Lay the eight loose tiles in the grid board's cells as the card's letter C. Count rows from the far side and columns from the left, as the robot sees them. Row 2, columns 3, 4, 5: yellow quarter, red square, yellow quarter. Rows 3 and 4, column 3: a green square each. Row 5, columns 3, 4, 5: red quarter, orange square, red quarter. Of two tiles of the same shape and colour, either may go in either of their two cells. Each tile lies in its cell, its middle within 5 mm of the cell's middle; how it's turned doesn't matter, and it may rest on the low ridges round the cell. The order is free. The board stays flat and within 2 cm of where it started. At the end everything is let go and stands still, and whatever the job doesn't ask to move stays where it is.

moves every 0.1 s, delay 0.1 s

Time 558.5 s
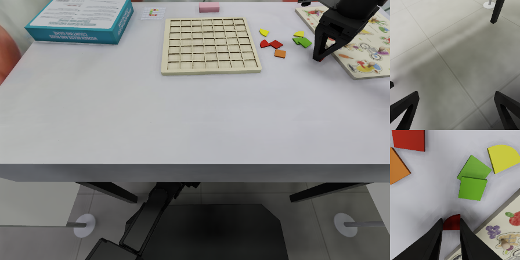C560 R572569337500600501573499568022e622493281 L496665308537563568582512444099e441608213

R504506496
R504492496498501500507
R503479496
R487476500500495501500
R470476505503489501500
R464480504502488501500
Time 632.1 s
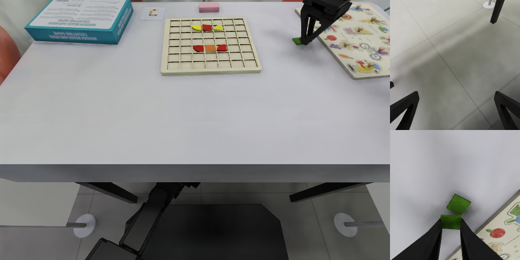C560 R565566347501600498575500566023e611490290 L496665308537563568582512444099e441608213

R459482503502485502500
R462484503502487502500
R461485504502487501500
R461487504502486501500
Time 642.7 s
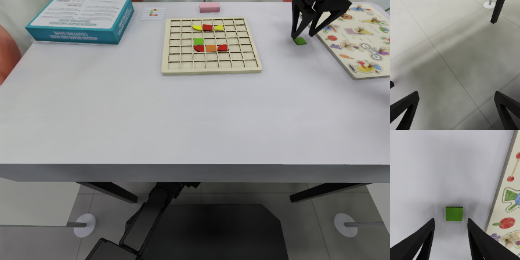C560 R565565352500600501598500520043e608489293 L496665308537563568582512444099e441608213

R503513499
R503512499
R503510499
R503507500
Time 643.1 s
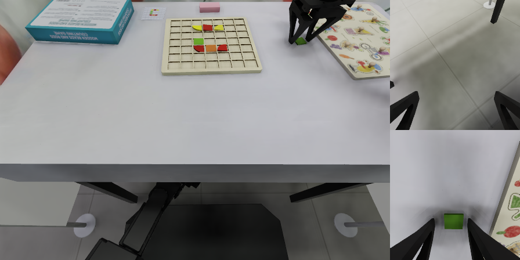C560 R565569352499600500598500520043e608491294 L496665308537563568582512444099e441608213

R503506499
R503506499499501499475e503508501
R503506499499501499475e503508501
R502507498499500500486
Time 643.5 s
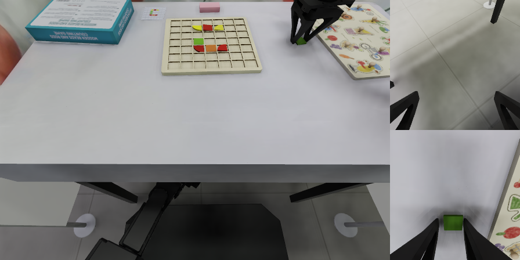C560 R565569352500600501598500519028e608492294 L496665308537563568582512444099e441608213

R504506498
R504506498
R504506498
R504492497499500499506
R504478498
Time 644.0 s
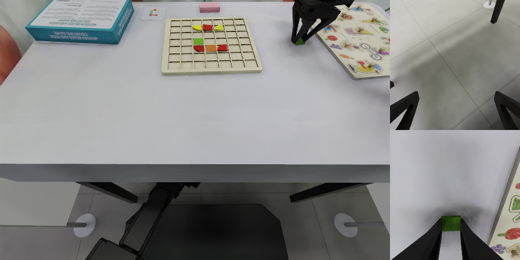C560 R565569352499600500598501520023e608492294 L496665308537563568582512444099e441608213

R491474501501492500500
R477473505503484500500
R468481505503481499500
R461485506503480500500
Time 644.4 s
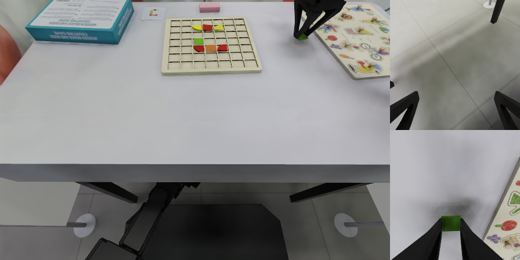C560 R562565351499600497595502532023e607490293 L496665308537563568582512444099e441608213

R460485507503480500500
R463485508503481500500
R463488507502481500500e473489511
R462488507502481500500e471488511
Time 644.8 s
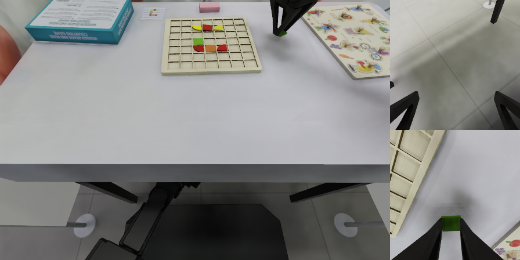C560 R548563351499600498581502558023e600489298 L496665308537563568582512444099e441608213

R463489505502481499500
R465489506502481499500
R465490507503481499500
R463491508503482500500
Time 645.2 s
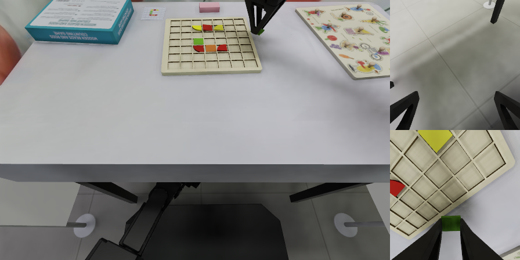C560 R535562352499600498562502579023e590487302 L496665308537563568582512444099e441608213

R461492505502481500500
R462495505502481500500e465495509
R462495505502481500500e463495508
R466495506502482498500
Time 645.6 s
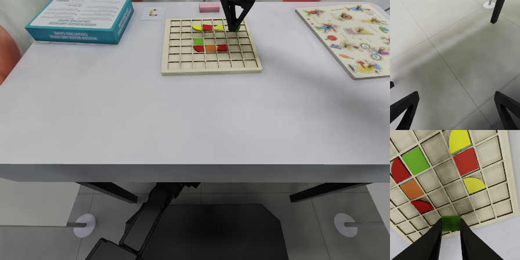C560 R521561353498600498536502593023e579488306 L496665308537563568582512444099e441608213

R466494507502483499500
R469496507502485499500
R475498504502489500500
R479497504502491500500
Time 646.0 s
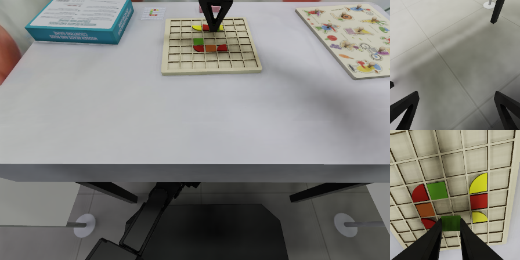C560 R510561353500600498514502599023e567489309 L496665308537563568582512444099e441608213

R482497504501492501500e478496501
R481497504502493500500e477496500
R486498502502493498500
R487495503502494500500
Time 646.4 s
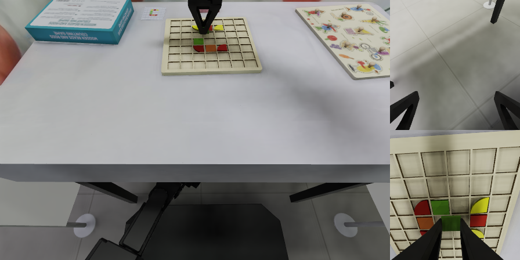C560 R504563354499600498502502600023e561490310 L496665308537563568582512444099e441608213

R490495504502496499500
R492499504502498499500
R492502504
R495503504
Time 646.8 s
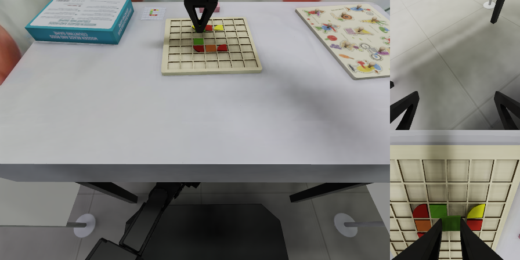C560 R502563355500600499498501600023e558490310 L496665308537563568582512444099e441608213

R495501503
R495498501
R494496500
R494496500
